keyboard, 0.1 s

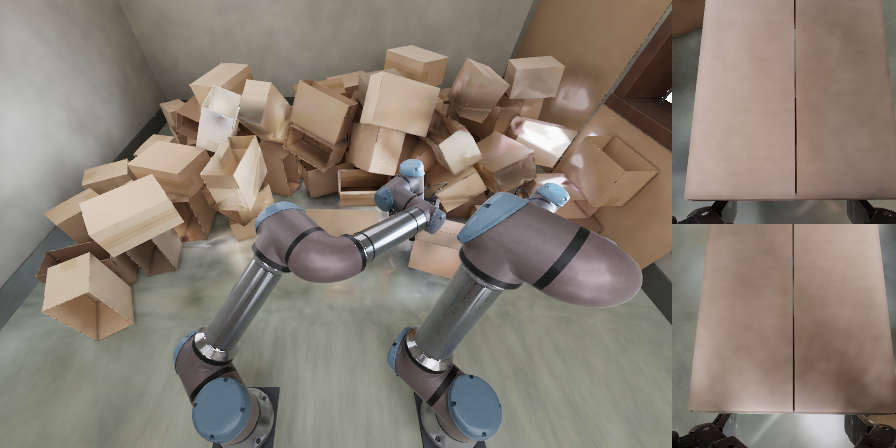R 551 850 610, -19 98 7, 35 0 94, 87. L 290 856 706, 19 98 -7, -35 0 -94, 88. Camera 1046, -2 75 66, 100 3 0

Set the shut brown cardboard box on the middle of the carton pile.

R> a5 w3 x1 L> a5 w3
